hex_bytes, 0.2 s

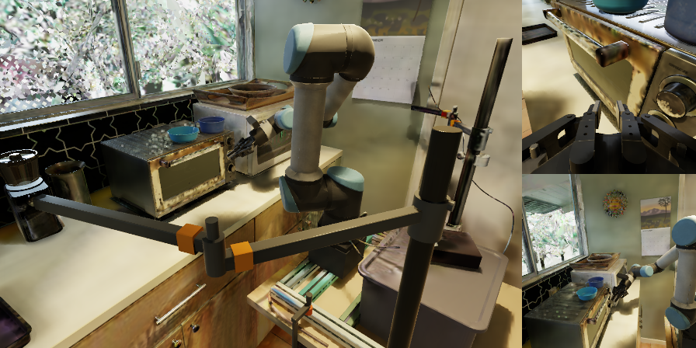R -115 462 1172, -81 53 -26, -30 1 95, 22. Camera 642, 0 42 91, 100 0 0

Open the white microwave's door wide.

7F07FF801800800800BDC
